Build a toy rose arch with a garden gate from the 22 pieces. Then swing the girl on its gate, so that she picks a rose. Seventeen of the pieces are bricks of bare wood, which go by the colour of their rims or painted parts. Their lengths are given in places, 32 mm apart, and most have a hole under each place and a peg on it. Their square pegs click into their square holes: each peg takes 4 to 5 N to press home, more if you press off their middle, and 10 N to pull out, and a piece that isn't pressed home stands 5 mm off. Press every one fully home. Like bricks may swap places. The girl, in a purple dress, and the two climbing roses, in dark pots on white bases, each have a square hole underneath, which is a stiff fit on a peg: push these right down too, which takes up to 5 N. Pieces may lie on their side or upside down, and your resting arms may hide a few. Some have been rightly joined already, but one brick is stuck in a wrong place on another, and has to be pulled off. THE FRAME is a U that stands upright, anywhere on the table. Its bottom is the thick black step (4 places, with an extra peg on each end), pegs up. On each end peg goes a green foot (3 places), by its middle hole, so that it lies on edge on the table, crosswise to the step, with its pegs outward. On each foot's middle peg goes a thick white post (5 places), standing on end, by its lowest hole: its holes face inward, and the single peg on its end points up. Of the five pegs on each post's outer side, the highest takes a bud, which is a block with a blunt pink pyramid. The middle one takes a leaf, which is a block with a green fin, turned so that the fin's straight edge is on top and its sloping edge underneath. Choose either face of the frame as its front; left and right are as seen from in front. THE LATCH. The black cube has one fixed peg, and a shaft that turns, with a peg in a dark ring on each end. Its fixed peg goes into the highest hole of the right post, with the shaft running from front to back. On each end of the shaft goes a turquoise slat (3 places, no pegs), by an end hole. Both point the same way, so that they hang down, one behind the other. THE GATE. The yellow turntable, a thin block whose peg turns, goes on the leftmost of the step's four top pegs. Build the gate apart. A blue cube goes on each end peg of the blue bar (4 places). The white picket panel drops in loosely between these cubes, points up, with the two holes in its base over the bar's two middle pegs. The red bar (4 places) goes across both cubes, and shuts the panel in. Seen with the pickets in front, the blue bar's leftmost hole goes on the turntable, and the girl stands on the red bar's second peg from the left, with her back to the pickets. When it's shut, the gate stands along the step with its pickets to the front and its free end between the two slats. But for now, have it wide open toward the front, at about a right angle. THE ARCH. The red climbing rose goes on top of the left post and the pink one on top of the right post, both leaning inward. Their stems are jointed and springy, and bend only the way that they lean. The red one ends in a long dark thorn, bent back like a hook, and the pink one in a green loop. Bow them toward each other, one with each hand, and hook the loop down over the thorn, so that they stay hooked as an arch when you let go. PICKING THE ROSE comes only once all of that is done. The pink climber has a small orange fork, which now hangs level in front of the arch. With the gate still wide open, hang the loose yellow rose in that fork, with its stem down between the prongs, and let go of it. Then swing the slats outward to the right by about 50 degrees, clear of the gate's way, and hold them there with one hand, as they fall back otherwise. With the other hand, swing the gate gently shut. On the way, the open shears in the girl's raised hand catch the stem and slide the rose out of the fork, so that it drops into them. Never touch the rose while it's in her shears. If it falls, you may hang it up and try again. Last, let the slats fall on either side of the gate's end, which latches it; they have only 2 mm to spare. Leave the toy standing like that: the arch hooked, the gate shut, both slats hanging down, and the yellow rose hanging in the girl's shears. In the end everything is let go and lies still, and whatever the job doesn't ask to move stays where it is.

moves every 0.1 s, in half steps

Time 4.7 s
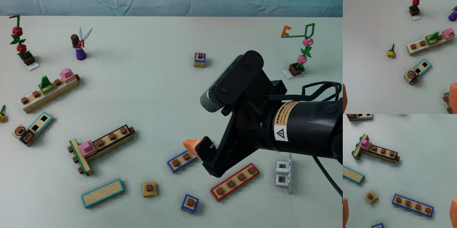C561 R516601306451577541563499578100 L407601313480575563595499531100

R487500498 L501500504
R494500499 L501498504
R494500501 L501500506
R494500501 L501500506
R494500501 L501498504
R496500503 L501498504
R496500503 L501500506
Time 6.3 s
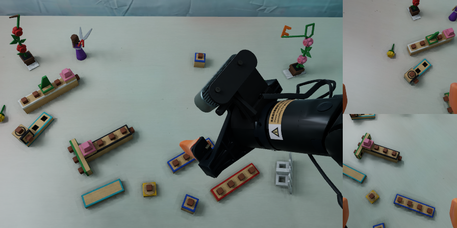C561 R515601306451578539562499579100 L407601313480575563595499531100

L501500504
L501498504
L501500504
L501498504
L501498504
L501500504
L501498504
L501498504
L501500504
L501500504
L501498506
L501500506
L501500504
L501498504
L501500504
L501500504
L501498504
L501498506
L501500504
L501500504
L501500504
L501500504
L501500504
L501498504
L501500504
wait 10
R498500498
hold
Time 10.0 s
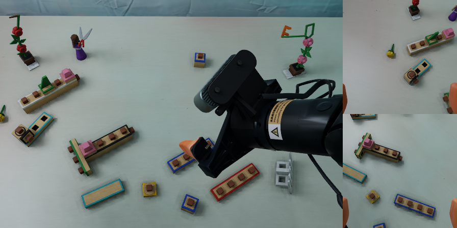C561 R515601306451578539561499579100 L407601313480575563595499531100

hold
hold
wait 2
R525500522500512500500 L523498512500512500500
R547500542500524500500 L547496524500524500500
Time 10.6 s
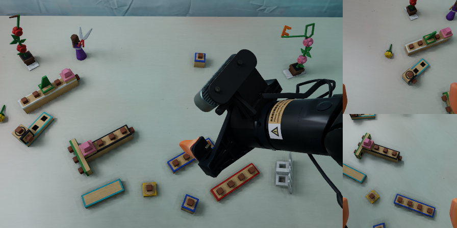C561 R516601307452578540563499577100 L409601314483575563596499527100

R556500548500526500500 L554496526500528500500
R564500547500530500500 L560496527500530500500
R572500545500532500500 L566496526500532502500
R566502538500528500500 L561496523500530502500
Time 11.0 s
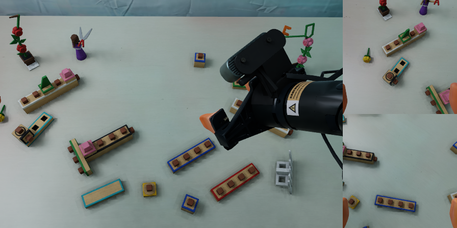C561 R526601316460578548576499565100 L420601319495576564600499509100

R571502533500530500500 L565494520502530502500
R577502530500532500500 L569494519502532502500
R572502525500528500500 L562494517504528501500
R575502522500530500500 L566492514504530501500
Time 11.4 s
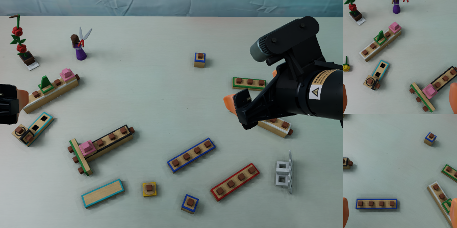C561 R537600323469578554586499551100 L431601321506577564600499492100

R581502521500532500500 L575492510504532501500
R574502514500528500500 L569492509504530499500
R577502510500530500500 L572492505504530499500
R581504509500532500500 L577492500504532499500
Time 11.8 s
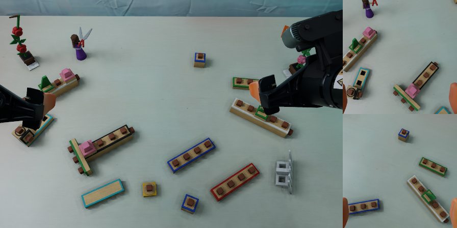C561 R549600327478578559594500535100 L444600321518577561596499474100

R574504504500528500500 L571494499504530499500
R575504500500530498500 L572494494504530499500
R581504497500532500500 L577494489504532499500
R575504496500530500500 L571492489504530499500
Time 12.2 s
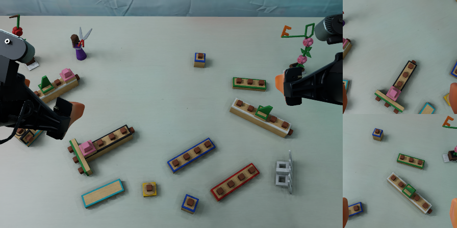C561 R561600329489578562598500518100 L457600320529577557590499456100

R578504491500530498500 L572492482504530499500
R575504488498530498500 L571494478504530499500
R573504486498528498500 L569494479504528499500
R551504488500520498500 L547494489504518499500
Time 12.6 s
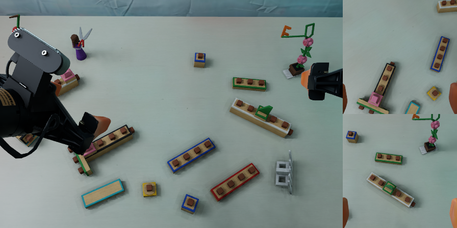C561 R572601329498578562600500502100 L469601316538578550581499442100

R528502489502510498500 L537494489504514499500
R512502490 L533496490504514499500
R509502492 L530494488504514499500
R507502493 L527492491504512499500
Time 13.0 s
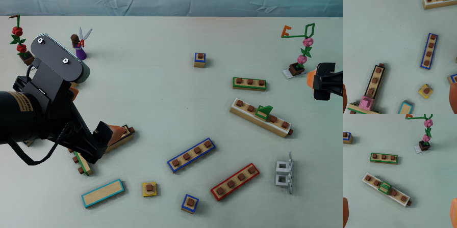C561 R574601329500578562600500500100 L475601313541578546576499435100

R507502493 L523494494504508497500
R507502493 L519494494504508497500
R507500493 L518496497504506497500
R507500493 L518496497504506497500
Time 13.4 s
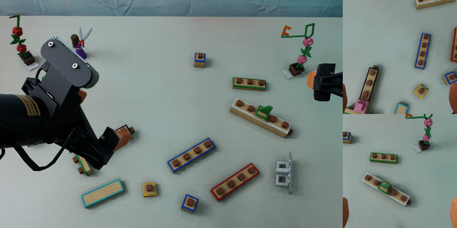C561 R574601329500578562600500500100 L478601311543578545573498432100

R507500495 L520494496504508497500
R506502497 L516494497504506497500
R506502497 L510494500
R506500497 L507494503
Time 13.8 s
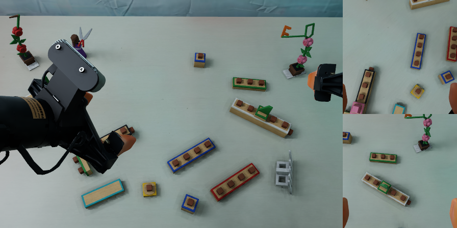C561 R574601328500578562600500500100 L480601310545578543571498430100

R506500497 L505494505
R506500497 L505494503
R504500497 L503494504
R504500497 L503494504
R504500497 L503494506
R504500497 L503494506
R504500497 L503494506
R504500497 L503494506
L503494504
L501496504
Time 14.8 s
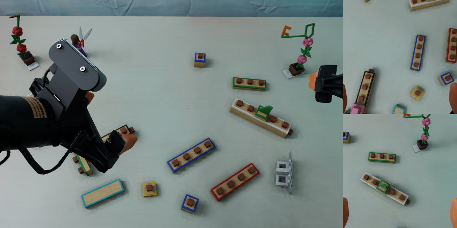C561 R575601328501578562600500499100 L480601311545578544571498429100

hold
hold
hold
L513526504496508511500
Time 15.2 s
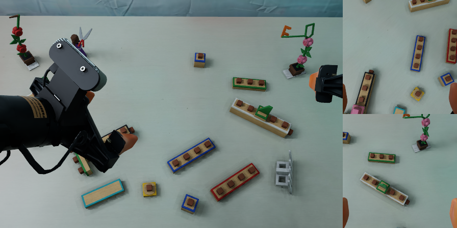C561 R575601328501578563600500499100 L481601311546578544570499429100

L525554503492516522500
L523550504492516520500
L523560502492518524488
L522568498491522526488
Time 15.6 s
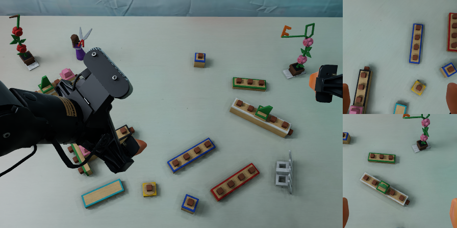C561 R575601328501578563600500499100 L486610312541584536563502423091

L518556497492518522494
L515564495490520524486
L517574491489522529487
L512564490490518524494
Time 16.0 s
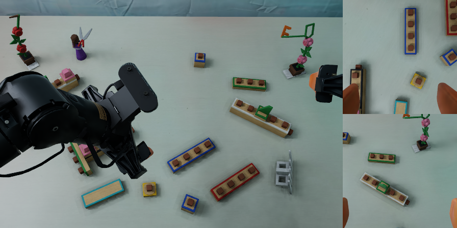C561 R575601328501578563600500499100 L490620311534590527554504416076

L510570488491520526486
L507578484489522529486
L504568487490520524493
L501574484488520525491
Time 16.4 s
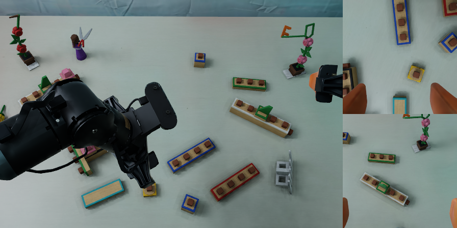C561 R575601328501578563600500499100 L493631309526595518543505410060

L503578481489524527491
L501568484490520524500
L501572482490522524500
L498578480488524525500
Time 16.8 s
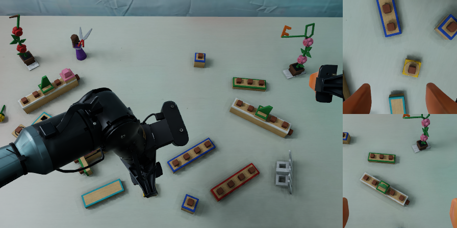C561 R575601328501578563600500499100 L495642307516598510532504405054

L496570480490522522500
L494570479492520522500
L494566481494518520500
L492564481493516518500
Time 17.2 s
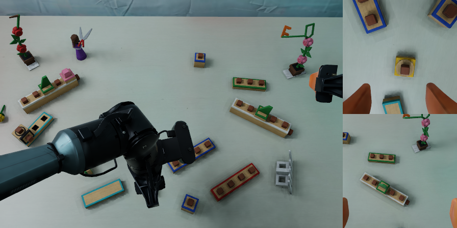C561 R575601328501578563600500499100 L496653303507600503522501402054

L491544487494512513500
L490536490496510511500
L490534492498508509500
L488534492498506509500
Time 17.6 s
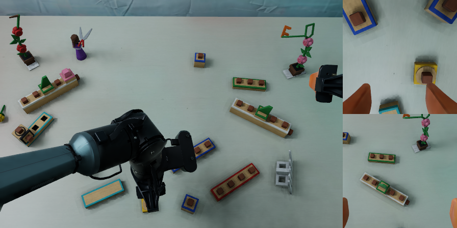C561 R575601328501578563600500499100 L496659302503600500517500402054

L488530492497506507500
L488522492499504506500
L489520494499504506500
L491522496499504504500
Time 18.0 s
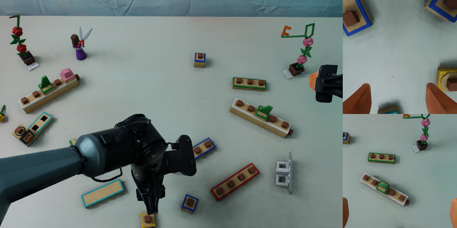C561 R575601328501578563600500499100 L496662302502600500516499401054

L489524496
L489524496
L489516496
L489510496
